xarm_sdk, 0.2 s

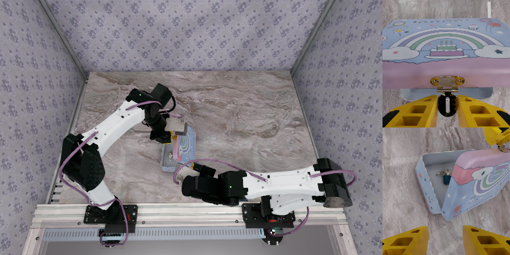R 114 -7 167, 61 41 -68, 79 -38 48, 31. L 257 77 168, -5 -34 -94, -100 8 3, 17. Camera -160 -1 958, 50 -1 -86, -1 -100 0
right.set_servo_cartesian([114.4, -7.2, 166.9, 145.1, -33.9, 85.4])
right.set_gripper_position(281)
left.set_servo_cartesian([256.8, 77.0, 167.6, 178.3, -20.0, -93.7])
left.set_gripper_position(158)

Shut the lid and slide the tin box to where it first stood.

right.set_servo_cartesian([114.4, -7.2, 167.0, 145.0, -33.9, 85.4])
right.set_gripper_position(271)
left.set_servo_cartesian([257.4, 100.1, 152.9, 179.4, -25.2, -95.8])
left.set_gripper_position(128)
